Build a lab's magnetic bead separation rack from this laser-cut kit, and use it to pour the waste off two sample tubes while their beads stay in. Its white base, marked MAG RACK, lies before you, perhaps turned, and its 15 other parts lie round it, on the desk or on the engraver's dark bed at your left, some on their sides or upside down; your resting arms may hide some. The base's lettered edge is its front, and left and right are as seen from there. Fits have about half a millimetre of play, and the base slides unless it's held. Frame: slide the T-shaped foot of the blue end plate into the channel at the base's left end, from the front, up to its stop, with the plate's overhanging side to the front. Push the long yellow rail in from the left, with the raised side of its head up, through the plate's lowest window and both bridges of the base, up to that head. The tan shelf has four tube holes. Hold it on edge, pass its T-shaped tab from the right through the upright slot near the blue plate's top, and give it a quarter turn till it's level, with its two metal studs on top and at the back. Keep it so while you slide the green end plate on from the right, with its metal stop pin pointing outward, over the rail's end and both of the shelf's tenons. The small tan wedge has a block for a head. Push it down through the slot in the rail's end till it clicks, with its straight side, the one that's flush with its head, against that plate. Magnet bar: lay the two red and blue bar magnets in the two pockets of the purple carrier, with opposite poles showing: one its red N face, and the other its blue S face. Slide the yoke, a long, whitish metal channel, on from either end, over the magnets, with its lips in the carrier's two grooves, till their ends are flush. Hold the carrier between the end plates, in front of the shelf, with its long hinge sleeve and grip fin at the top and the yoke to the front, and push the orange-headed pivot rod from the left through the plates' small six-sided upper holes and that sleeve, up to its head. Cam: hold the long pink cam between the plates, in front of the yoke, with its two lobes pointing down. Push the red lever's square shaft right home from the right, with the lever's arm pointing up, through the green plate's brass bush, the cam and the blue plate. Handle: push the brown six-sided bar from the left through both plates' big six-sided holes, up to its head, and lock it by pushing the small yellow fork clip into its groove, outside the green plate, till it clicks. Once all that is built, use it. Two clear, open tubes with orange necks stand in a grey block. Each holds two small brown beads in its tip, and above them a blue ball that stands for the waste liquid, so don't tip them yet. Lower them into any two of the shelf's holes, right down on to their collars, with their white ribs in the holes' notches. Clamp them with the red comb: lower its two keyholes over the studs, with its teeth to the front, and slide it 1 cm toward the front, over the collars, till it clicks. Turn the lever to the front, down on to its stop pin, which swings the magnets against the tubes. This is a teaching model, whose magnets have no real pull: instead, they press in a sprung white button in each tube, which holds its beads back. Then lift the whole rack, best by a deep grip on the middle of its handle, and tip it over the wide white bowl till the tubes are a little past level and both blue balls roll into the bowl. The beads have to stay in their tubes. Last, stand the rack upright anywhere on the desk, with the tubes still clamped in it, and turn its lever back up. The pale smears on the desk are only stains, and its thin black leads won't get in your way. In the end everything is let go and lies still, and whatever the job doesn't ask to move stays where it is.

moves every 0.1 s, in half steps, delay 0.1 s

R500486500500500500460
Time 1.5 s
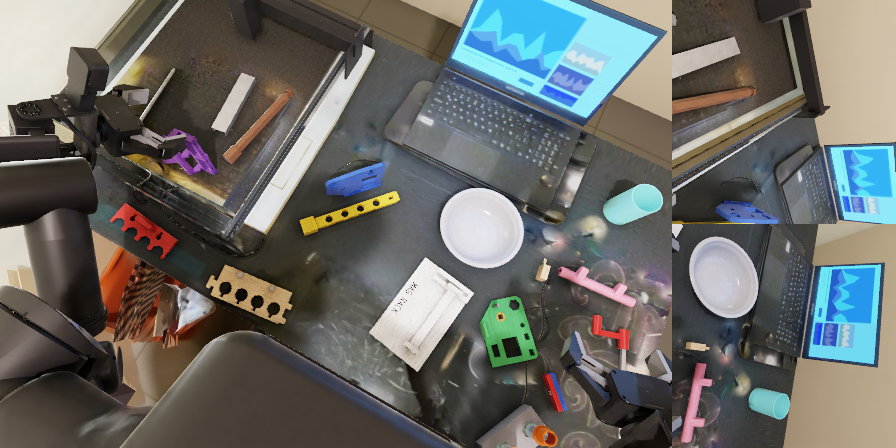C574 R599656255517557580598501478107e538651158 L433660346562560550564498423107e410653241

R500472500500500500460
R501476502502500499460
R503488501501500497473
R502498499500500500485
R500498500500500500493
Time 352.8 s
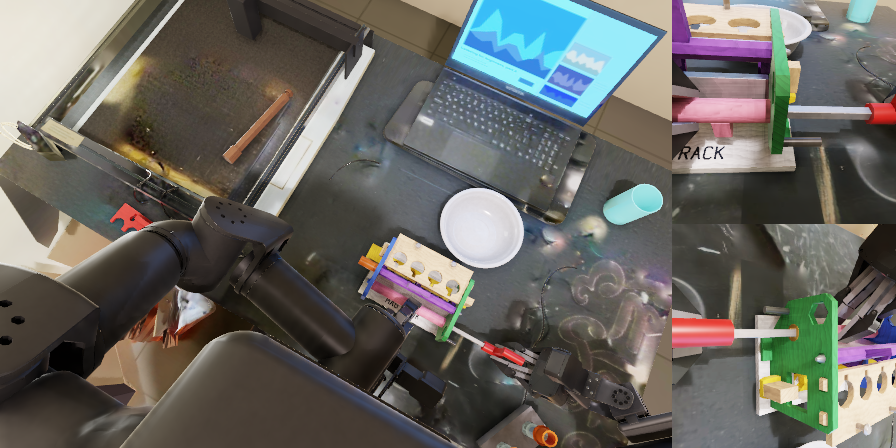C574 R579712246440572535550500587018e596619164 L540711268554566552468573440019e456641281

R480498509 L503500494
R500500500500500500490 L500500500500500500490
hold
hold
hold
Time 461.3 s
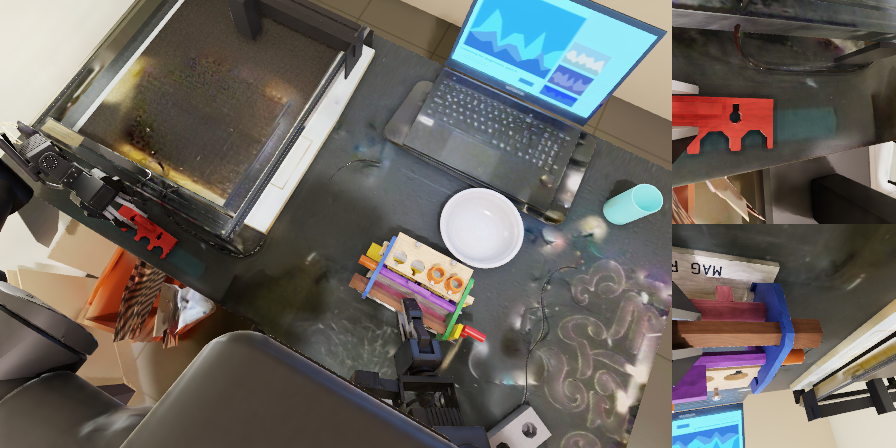C574 R534703269493543590524413543020e575636154 L394716314541587472444500417025e381627269

L505506497
L505506497
L504506498e507504510
L504506498e509504509
L504506498
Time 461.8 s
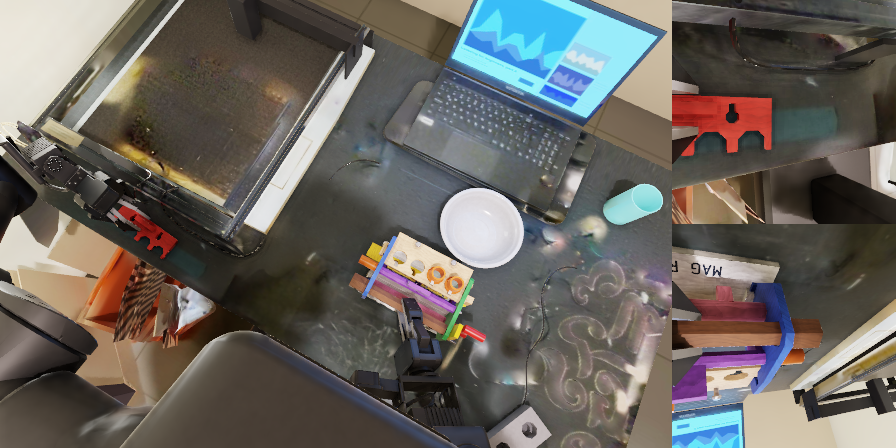C574 R534703269493543590524413543020e575636154 L395718314541587472444500417025e382628269

L504504500
L503502501499502498475
L500500500499502498475
L501500502500500500486
L500498500500500500491
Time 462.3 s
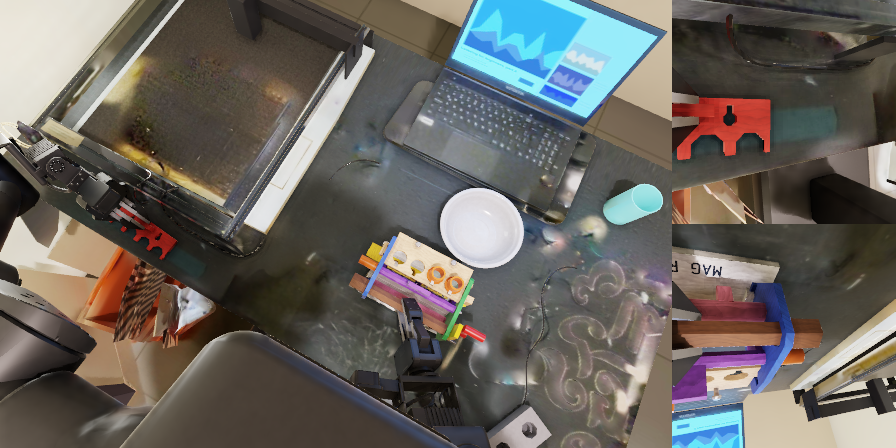C574 R534703269493543590524413543020e575636154 L395719313541586471444500417010e384629270

L500498500500500500491
L500500500500500500491
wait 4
L500468500
L500438500
L522426491501500502491
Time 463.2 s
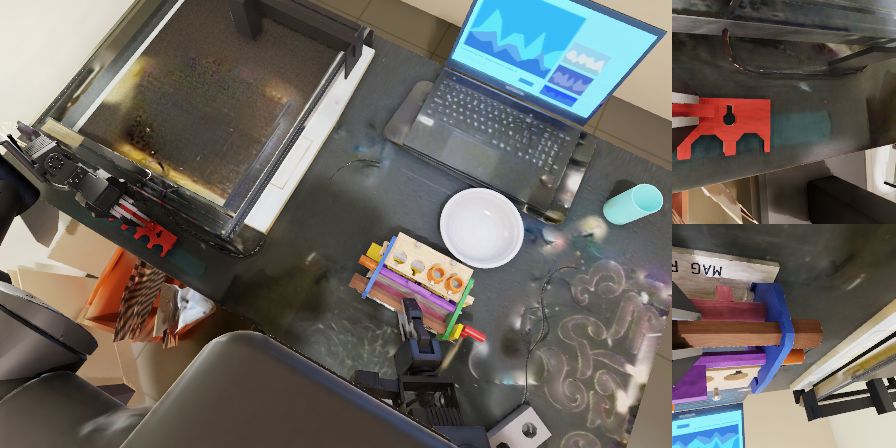C574 R534703269493543590524413543020e575636154 L396717314542586472444500417010e382628268

L550426483499496503491
L562422476
L565422477498498501491
L568422484500496500491
L571422485499494498491
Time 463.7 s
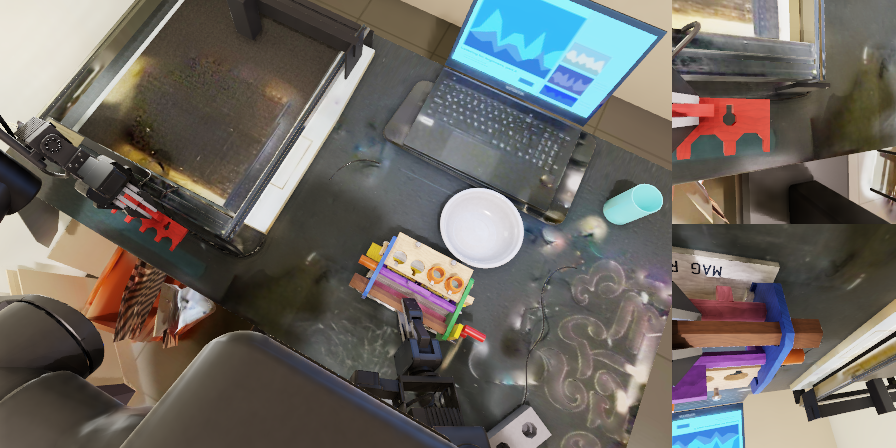C574 R534703269493543590524413543020e575636154 L408697313542587473447499415010e372622252

L569420486e482474478
L570420488502496499491e480468488
L538452491
L512486493
hold
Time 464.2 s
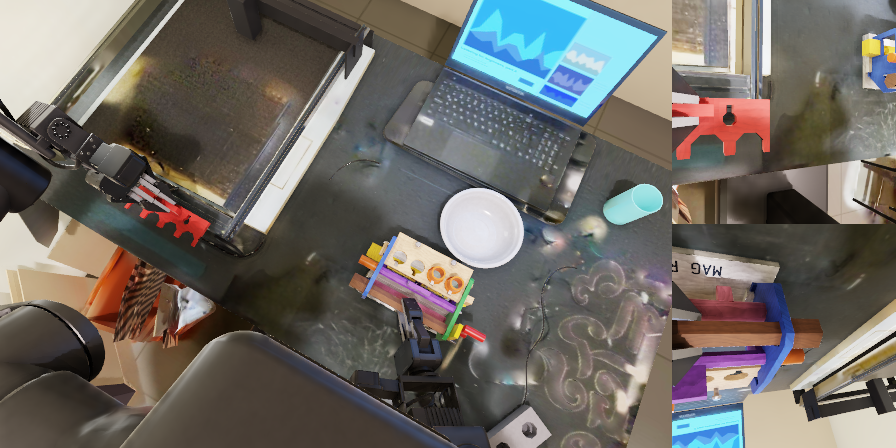C574 R534703269493543590524413543020e575636154 L424679311544587476451500413010e368617247

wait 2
L506500499499500498491e501502502
L519504501497496495491e506510503
L538510507495492491491e513522507
L559516509494488485491e521532509
L582516513492486481491e528542515
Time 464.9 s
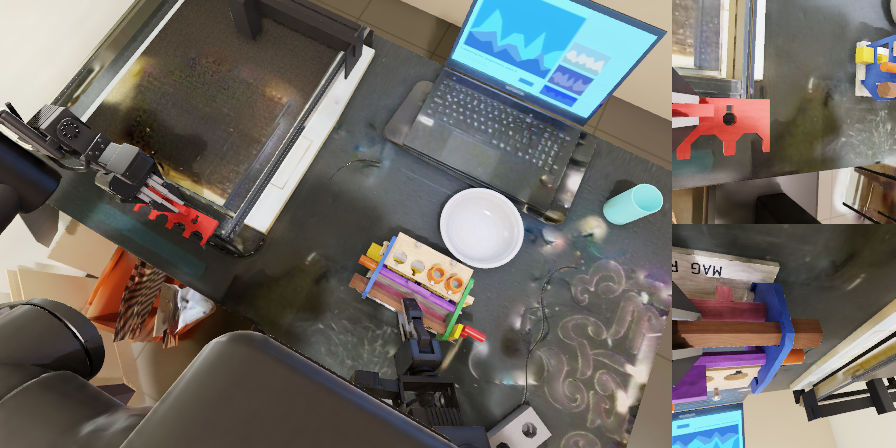C574 R534703269493543590524413543020e575636154 L428680311547585475454500411010e369619247

L599518515491484478491e538550521
L621514519490484476491e546556527
L638510517487486475491e555558536
L656502517486490474491e565558545
L670494514485492476491e576556553
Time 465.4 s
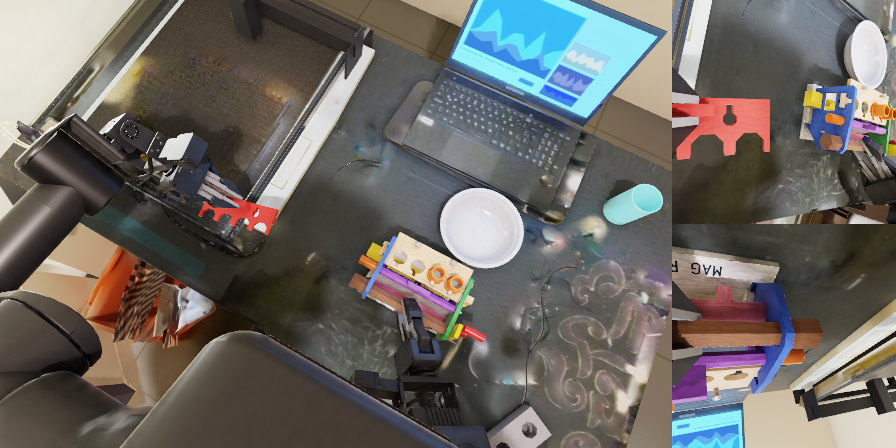C574 R534703269493543590524413543020e575636154 L458685315567570476468497405010e381632254

L683484507486496478491e585552561
L690472499486502482491e591542569
L690466487489506488491e597532575
L689456476494510492491e601520580
L679454466495514498491e604506581
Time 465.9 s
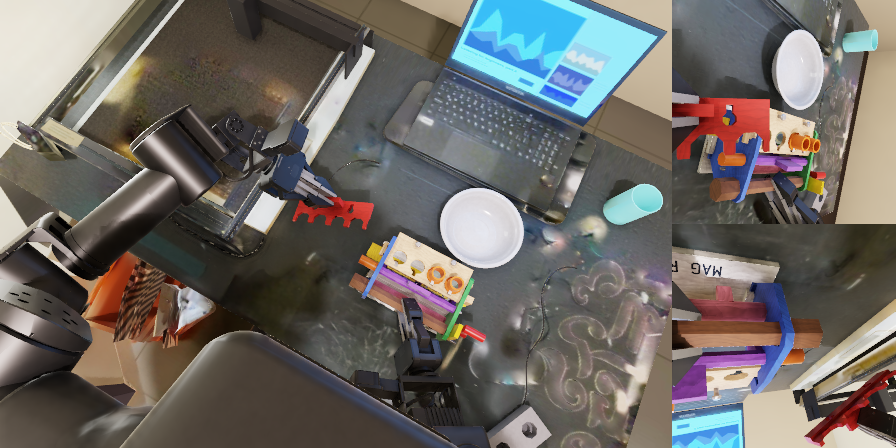C574 R534703269493543590524413543020e575636154 L498683314576558470471489405010e400643267

L664452458499516503491e605492582
L646454454506518506491e601480580
L626460451511518512491e598468574
L604468456516516517491e594458570
L581474461519516519491e586452563
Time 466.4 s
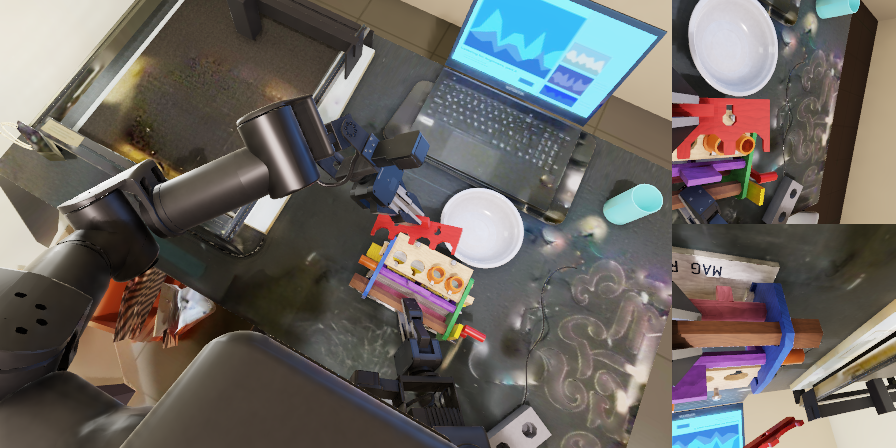C574 R534703269493543590524413543020e575636154 L539675302567563461460486410010e427639288

L562482472522514520491e577446556
L547488482524512519491e568446548
L530492493526510518491e559448539
L521494500525508516491e548452531
L514496504521506514491e540458524
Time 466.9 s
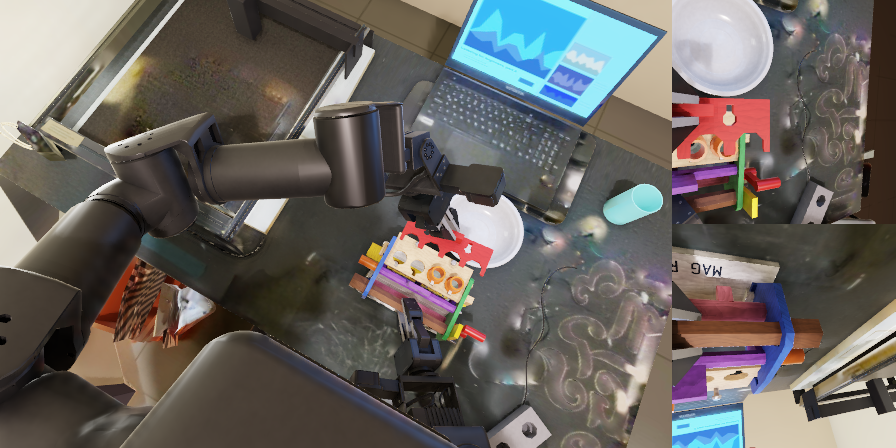C574 R534703269493543590524413543020e575636154 L550673296551579467453494412010e443629299

L507496505515504510491e529468516
L503496505510502506491e516482509
L502496504e506492503
hold
hold
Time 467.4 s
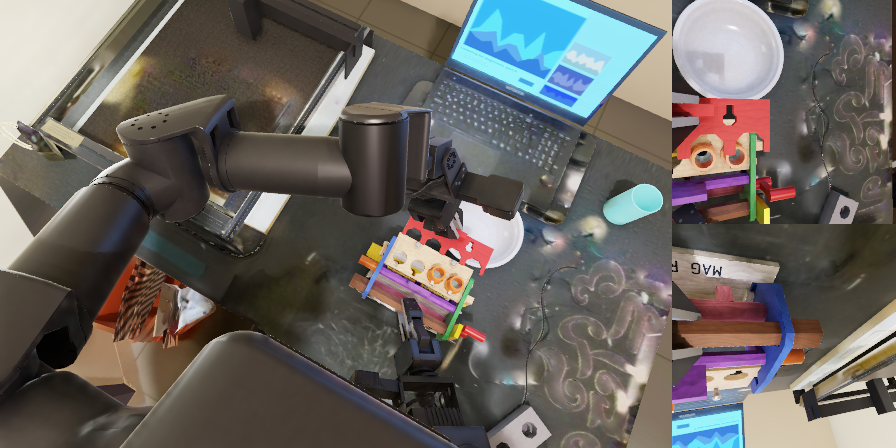C574 R534703269493543590524413543020e575636154 L552673297544587475451500413010e449623302

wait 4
L502532499e498512492
L498592496e492534477
L490614490e489542472
L486572487496500505491e493526483
L496520493
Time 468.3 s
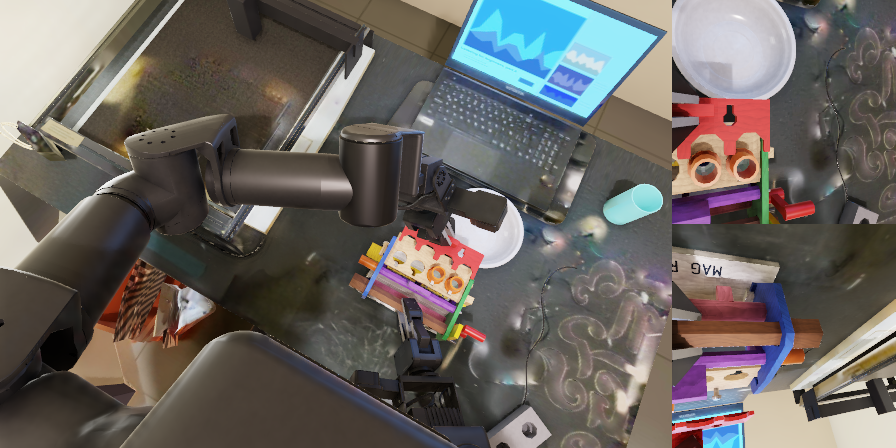C574 R534703269493543590524413543020e575636154 L552687296544587476451501413010e448627299

hold
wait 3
L499500498
L495502496
L494504492
L495504496
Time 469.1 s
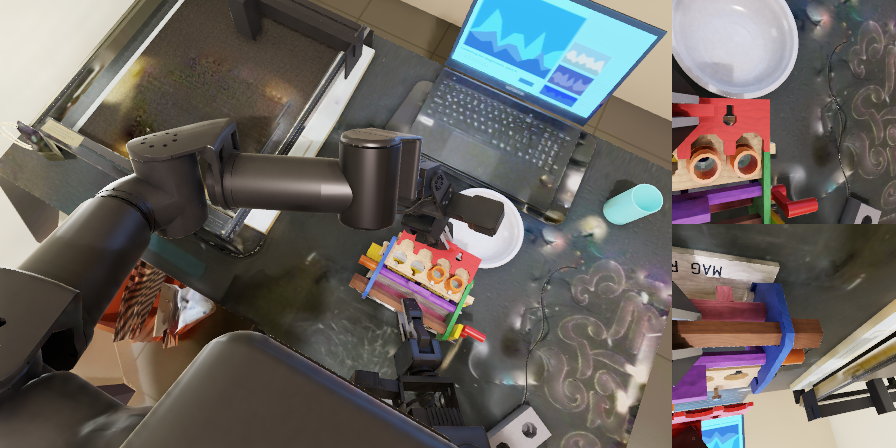C574 R534703269493543590524413543020e575636154 L551688295544587475451500413010e448628299

L496504497500498500491
L495504496
L494506492
L495504496
L497502499
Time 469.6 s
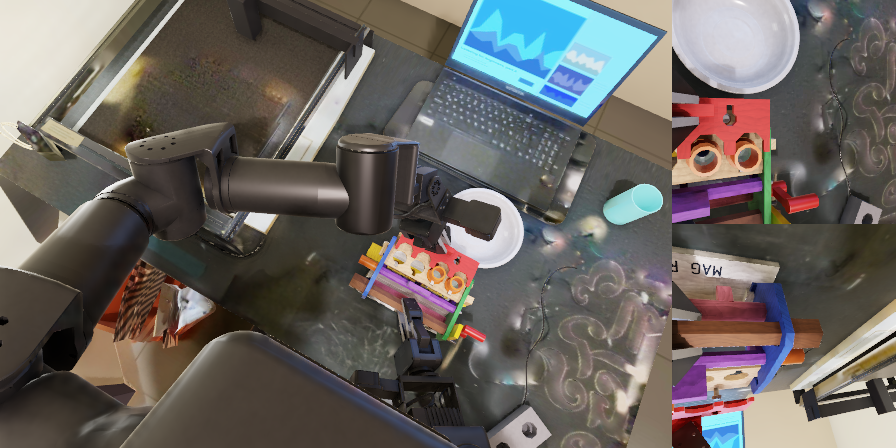C574 R534703269493543590524413543020e575636154 L551689294544586475451500413010e447629298

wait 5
L498502501
hold
L500506500
L500508500
L500510500
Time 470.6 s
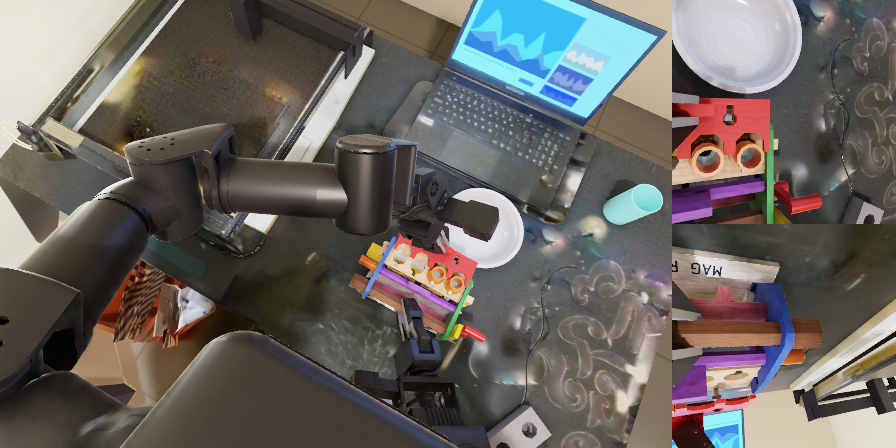C574 R534703269493543590524413543020e575636154 L550690294544587476452500413010e446629298

L499510498
L499512498
L501510497
L499510498
L501510497
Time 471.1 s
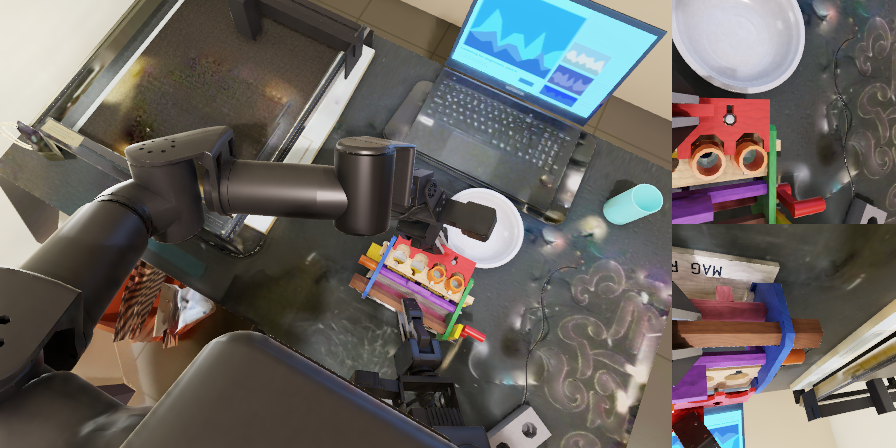C574 R534703269493543590524413543020e575636154 L550691294544586476452500412010e446630297

L501512497
L501512497
L499512498
L499508498
L501504497
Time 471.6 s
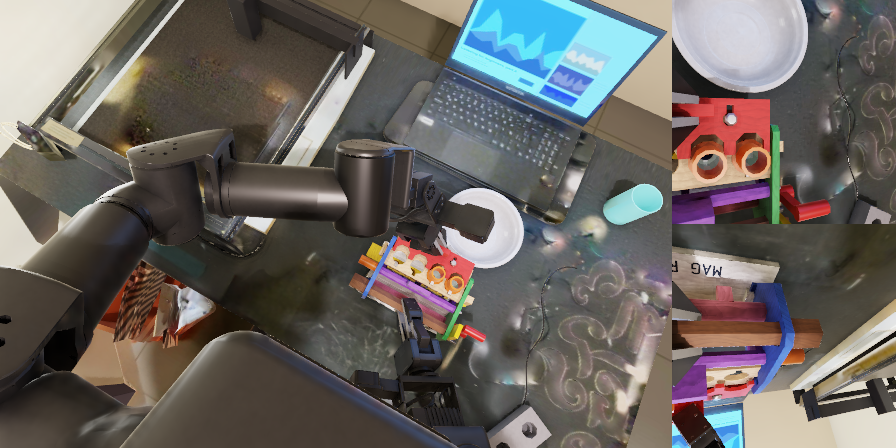C574 R534703269493543590524413543020e575636154 L550694294544586476452500412010e446631297

L499504498
L499504498
L499504498
L499504498
L499504498
L499504498
L499504498
L499504498500498500491
L499502498498498501491
L497502495
L494502492
L492502489
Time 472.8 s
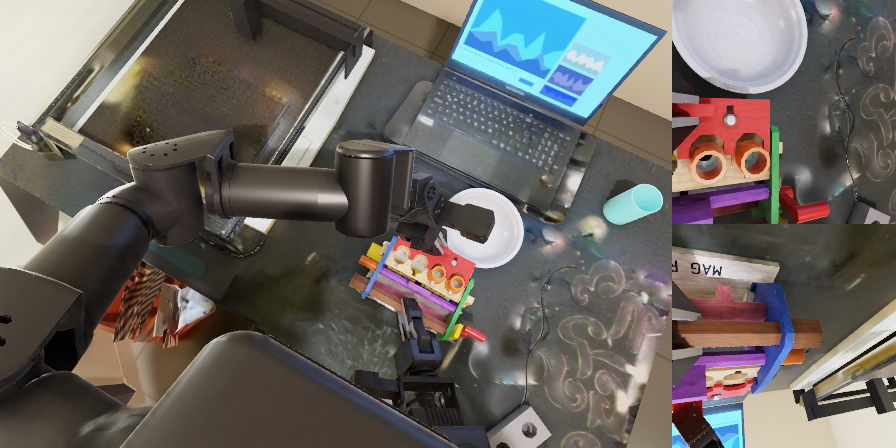C574 R534703269493542590524413543020e575636154 L550694294544586476452500412010e446631297

L492502489
L493502488
L493502488
L492502484
L491504482
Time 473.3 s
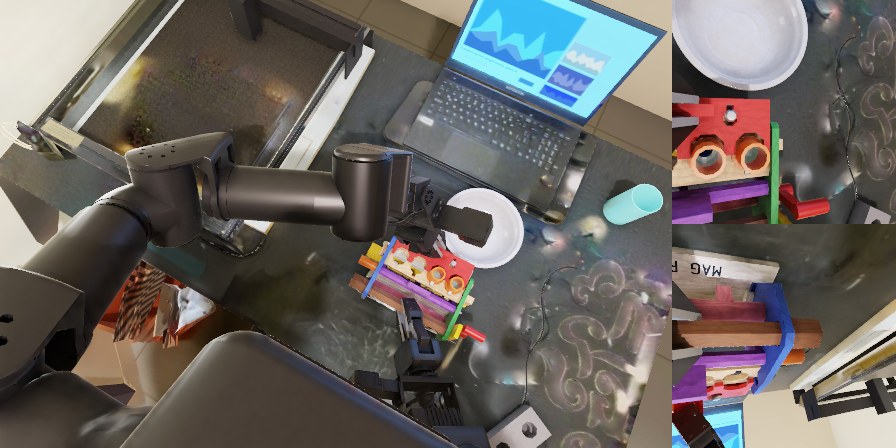C574 R534703269493543590524413543020e575636154 L550693293545586477453501412010e445631296

L492502484
L492502486
L493504488
L494504489
L494504489
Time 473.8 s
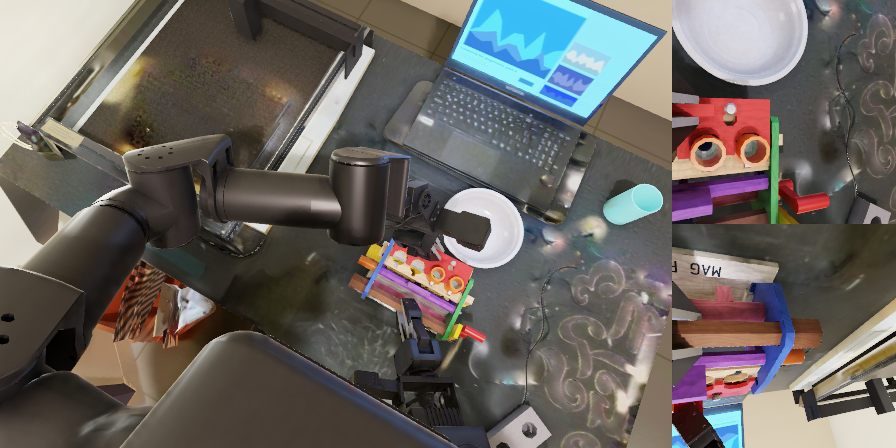C574 R534703269493543590524413543020e575636154 L549693292545586477453501412010e444632296

L494504489
L494504489
L494504489
L494504489
L494504489
L494504485
L492504481494502501491
L492504481494504501491
L492506477495504503491
L493506474493504504491
L492506472493504504491
L491508471493504504491
L491508466492506502491
L490508464490506503491
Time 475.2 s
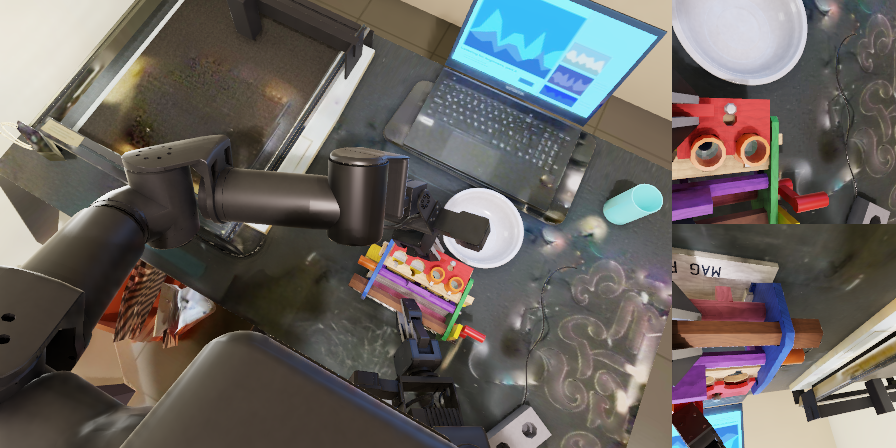C574 R534703269492543590524413543020e575636154 L549693291545586477453501412010e444632296

L489508463491506505491
L490510460491506505491
L489510458488506504491
L490510456488506504491
L488510452488508504491
L489510449488508504491
L490510451488508504491
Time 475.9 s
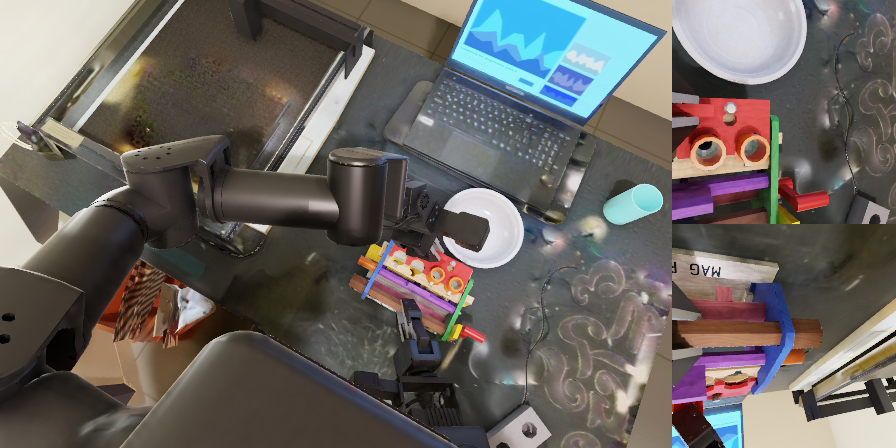C574 R534703269492543590524413543020e575636154 L548693291546586477453502412010e443632296

L488510452488506504491
L488510452488506504491
L500500500500500500491
hold
L499500494
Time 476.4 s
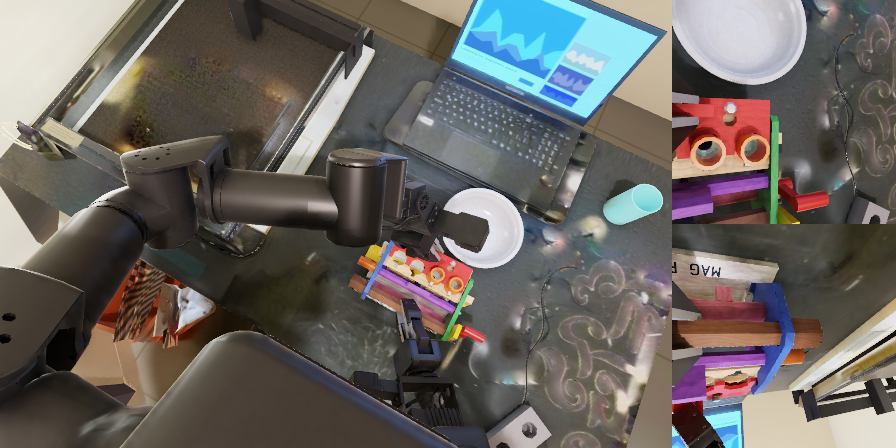C574 R534703269492543590524413543020e575636154 L548693291546586478453502412010e443632296

L499500494
L499500494
R503500501500500500517 L498500492498500501515
R503500501500500500517 L498500492498500501515
R500500500500500500514 L499500494498502501512
R496500497 L501498497
R495500496 L502496499
R495502496 L502496499
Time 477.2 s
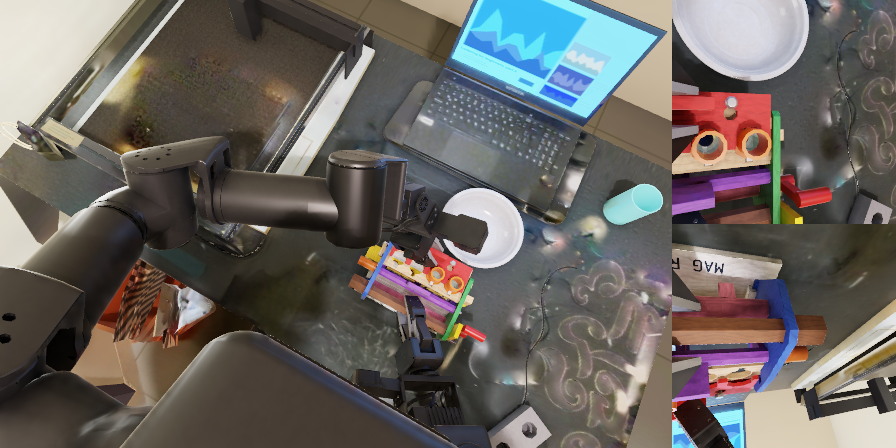C574 R535703269493542590524413543035e575636155 L548694290545586477452501412023e443632296

R494500497 L504496498
R494500497 L502496499
R494500497
R494500497
R494500497
R495500498
R496502497
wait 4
R500498491 L496490500
R500494484 L490480503
R500490482 L488474507
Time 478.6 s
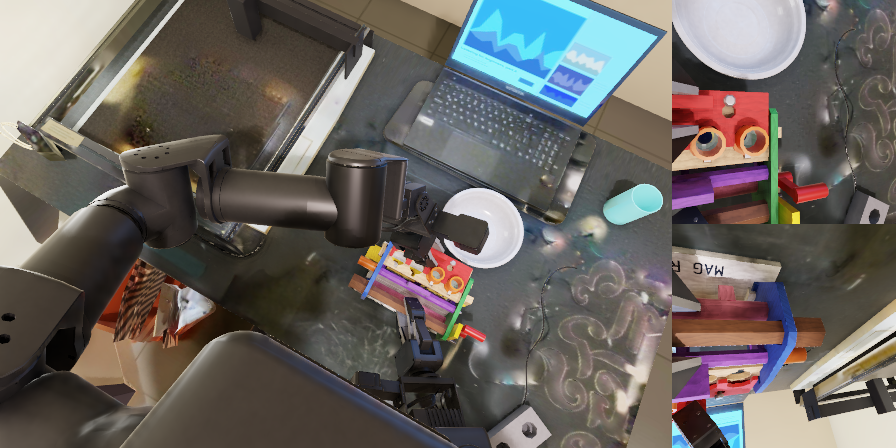C574 R535703268493543590524413543035e575636154 L547692290545586476452501412023e443632296

R500488482 L486472508
R501488481503500501500 L485474506
R501492486 L489480506
R501494488 L493480504498500501512
R502492490 L494474501498500501512
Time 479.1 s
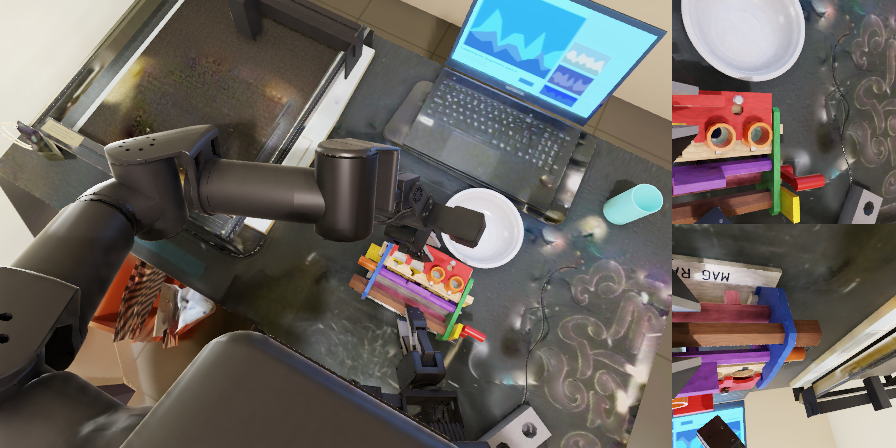C574 R535701264492542590525413542035e577633151 L544686291545586476452501412025e440630298

R503492489 L493470504502500499508
R502494487 L495470503
R501492488 L493472504
R501492488 L495470503
R501492488 L494470501
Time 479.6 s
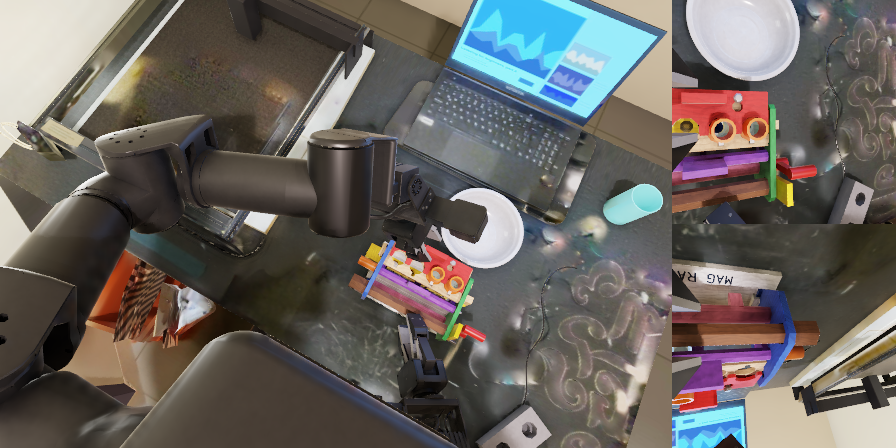C574 R535699260492542590525413542035e578630149 L543679291545586476452501413035e439628300

R502492487 L494470501
R502494492 L495482503
R512450493500500500496 L482448496504498498500
R520404491 L466410487505498497500
R529392491492498506500 L462402479521498489500
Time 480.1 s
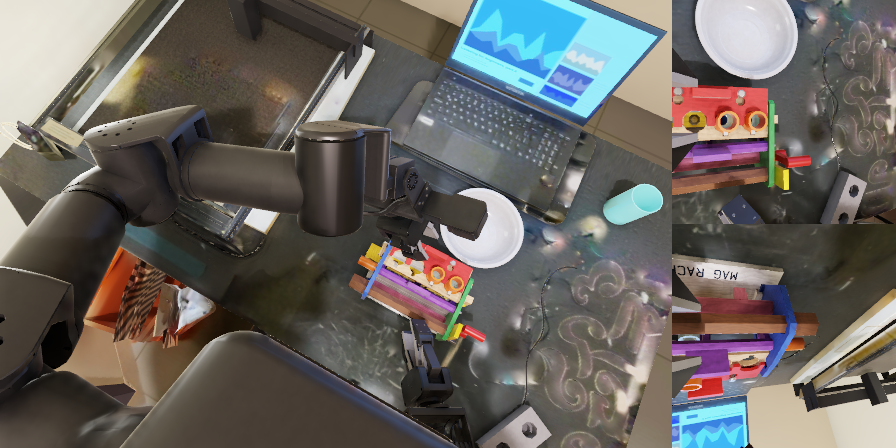C574 R537692258492542590525413543034e582625147 L539669290545586477452501412035e437625302

R536404490482498514500 L458420472533496485500
R533430498484498513500 L466454466526500486500
R522458502487498509500 L477480474518502488500
R517470502487498509500 L479496482516500492500
R520470503488498511500 L480498479517498493500e489458526
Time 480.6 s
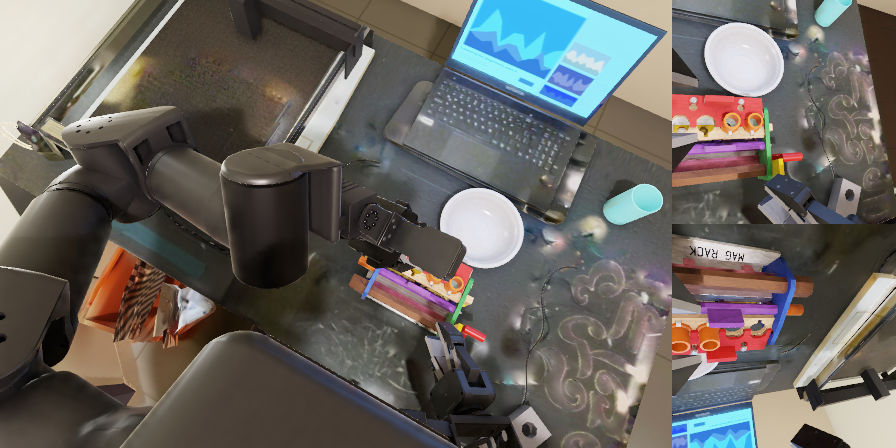C574 R543676255486554583534424555032e594606148 L531655284555583496455526415035e432624303

R514478506494500506500 L486498487510498497500e499454528
R514482506493500504500 L489490497517496493500e495466521
R513484502485498510500 L488494495523498488500
R522476507485498510500 L483504482521502489500
R520478508490498507500 L482510480514502492500
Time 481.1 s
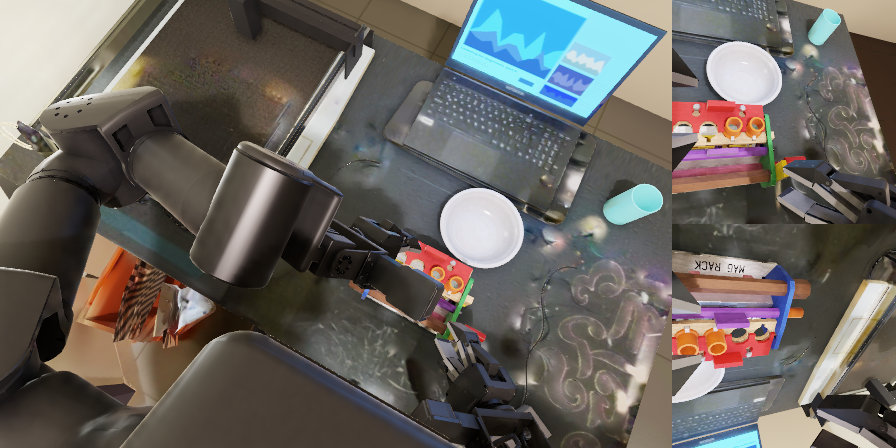C574 R547672255480563575541435564032e600596151 L528654280561579508458541419035e429619306

R517482507490498507500 L486516482512504493500
R516488505487500509500 L486520482516504492500
R522488507489500508500 L483524477516504492500
R519488506489498508500 L484522474513504491500e486490503
R516492505493500504500 L489516483507502496500e494480510
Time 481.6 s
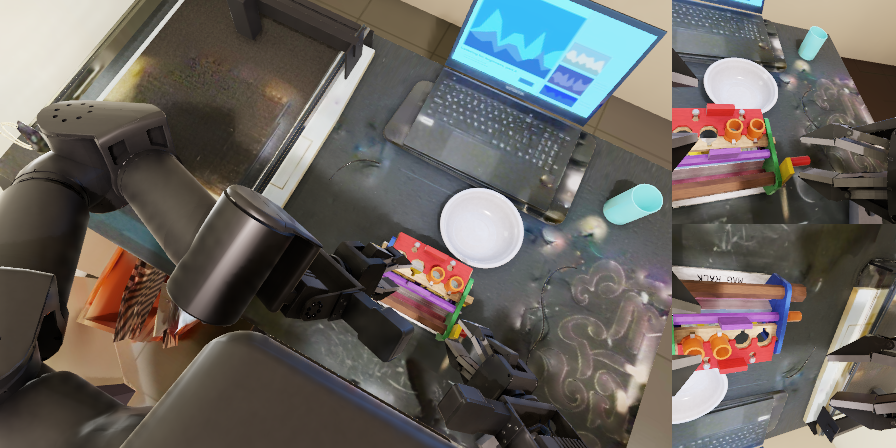C574 R550669255473569567546448572032e603587154 L525658275568571517460555427035e425620305

R514492506496500505500 L492516493509502495500
R513494502490500507500 L497518495511502492500
R519494506488500507500 L488530482511506494500
R515492508490500507500 L491526482511506492500e496484509
R515492508490500507500 L489528483511504492500e500484509
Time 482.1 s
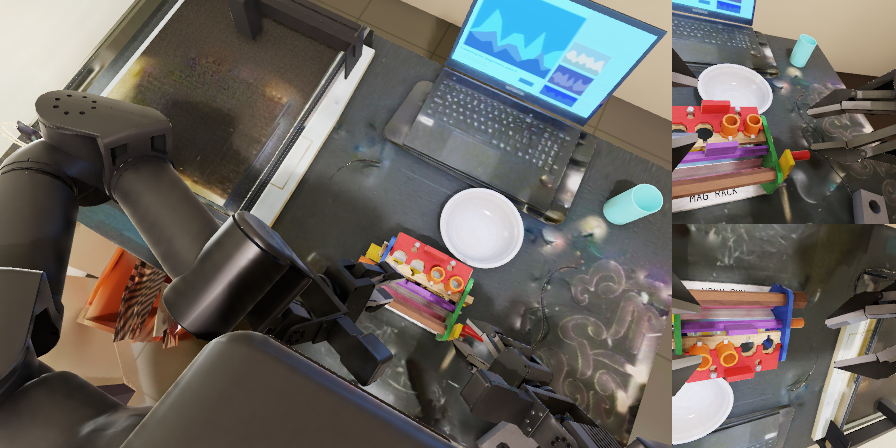C574 R552668255467573560549459577032e603584155 L523662272574564520463564433035e423617306

R512496505496500505500 L492520493507502496500
R510496506497500504500 L494520494505504497500
R510500502492500506500 L500522496508504494500
R512496505492500506500 L494532492508504494500
R512496505492500506500 L494532489508504494500
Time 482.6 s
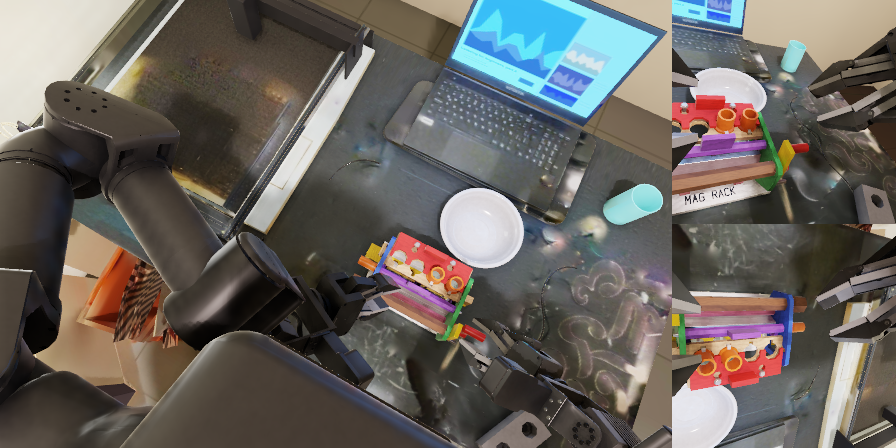C574 R554668255462575554551468580032e604583155 L522667269579558522465571439035e423615307

R512496505492500506500 L493532488508504494500
R512496505492500506500 L496530488508504494500
R510496506494500506500 L494528489507504496500e513500502
R510498506496500505500 L498526492506504494500e513500502
R509498504496500505500 L502528495506504494500
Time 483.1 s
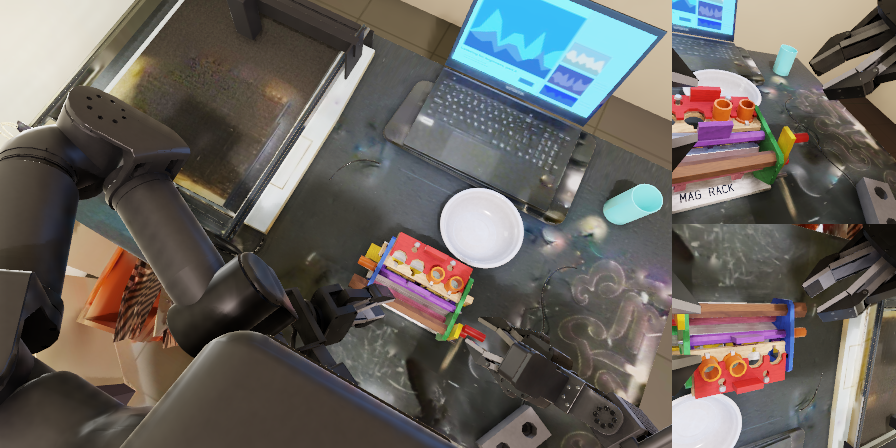C574 R556667255457577548552478582032e603586155 L521674267583551523468577445035e424616307

R507498505494500506500 L499532494504504495500
R507498505493500504500 L501532493504504495500
R510498506494500506500 L501532493504504495500
R510498506494500506500 L500532491505504493500
R510498506494500506500 L500532491506504494500
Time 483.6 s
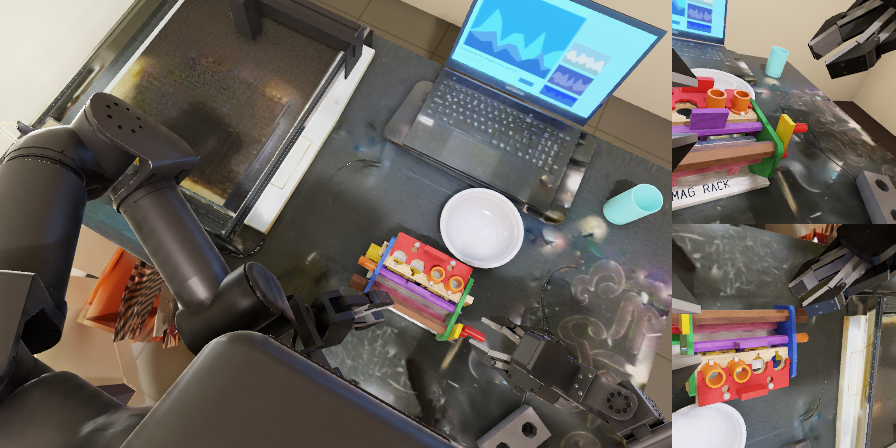C574 R558668255453578542553486584032e603590156 L522680265586545522471581449035e426618306

R507498505494500506500 L497534490504504495500
R507498505 L501520493
R514502506488500511500 L498520496
R522508504475500520500 L503516496501502497500
R527510513473502521500 L503520496
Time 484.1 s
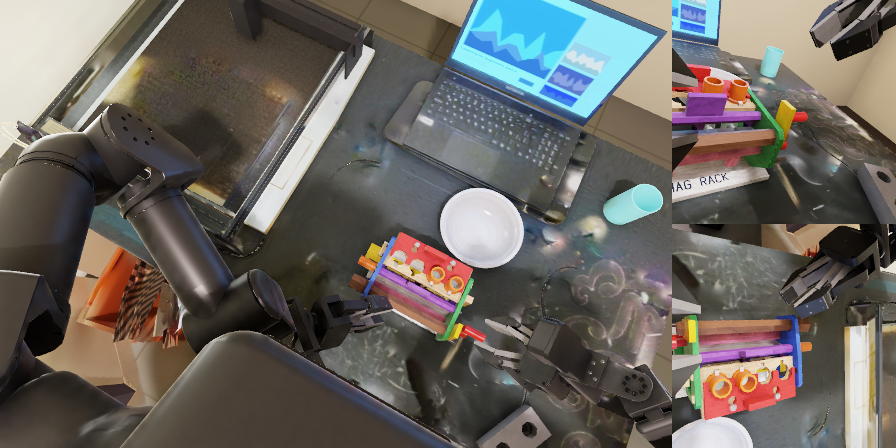C574 R560669254446578532552501585032e602596157 L522686264588542521472583451035e427620305

R525510514475500522500 L503520496504502498500
R516506512485502515500 L503512496
R516510512486502512500 L502512495
R516516505479498516500 L503514496501500497500
R515516508482500514500 L503514496
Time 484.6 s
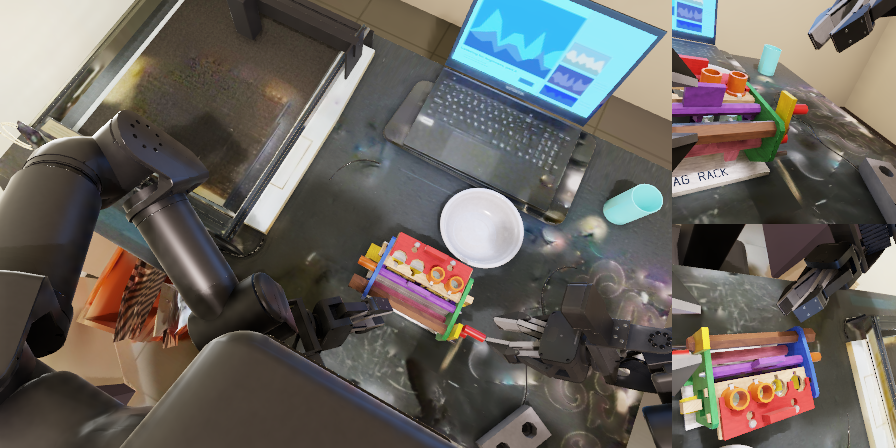C574 R565672254433573516550527582032e600610164 L523690264589540521473584453035e429622304

R514516509486502512500 L500514496501502497500
R514520506482500514500 L503512496
R514524506481500515500 L501516497
R511514508489500508500 L501510497
R508516507490500507500 L501508497502502499500
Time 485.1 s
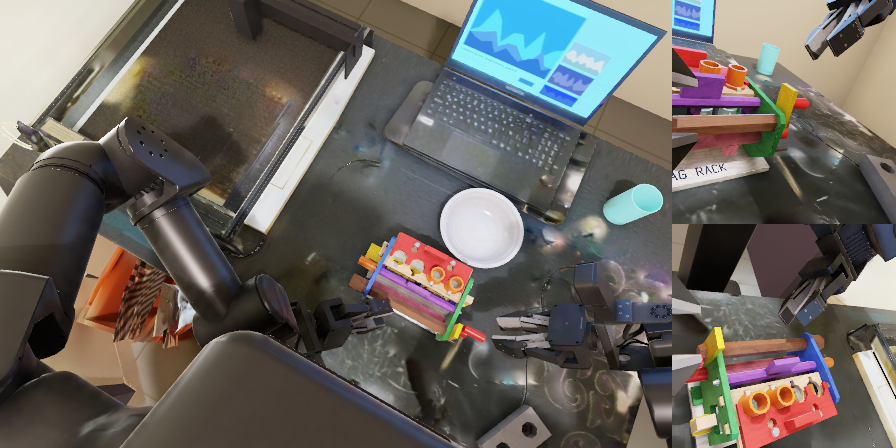C574 R568677255425566505545546577032e599618172 L524693264590539520474585453035e429623303

R509522504488500511500 L501508497
R507526505488500511500 L501508497
R507522505489500508500 L501508497501500497500
R507518505490500507500 L501508497
R506516506492500506500 L500508496
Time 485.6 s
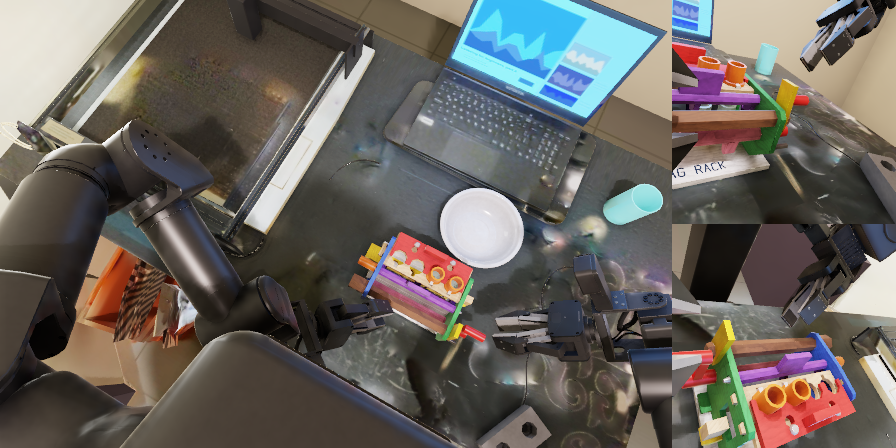C574 R570683255419559498540558571032e597622179 L524695263590538520475585454035e430624303

R505516504496500505500 L501504497
R502516504496500505500e503496519 L501504497
R501516502495500503500e505492518 L501504497501502497500
R505514502496500500500 L501502497
R505510504496500502500 L499504498
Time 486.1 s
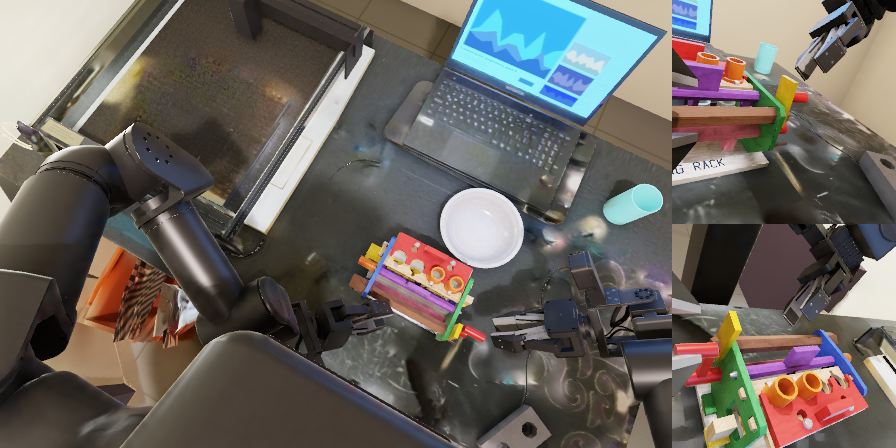C574 R570687255417555495538563568032e597623183 L524696263591537520475585454035e430625302

R502510504
R502508504496500502500 L502502499
R501508502
R501508502499500503500e506492515 L501502497
R501508502497498504500e508490514
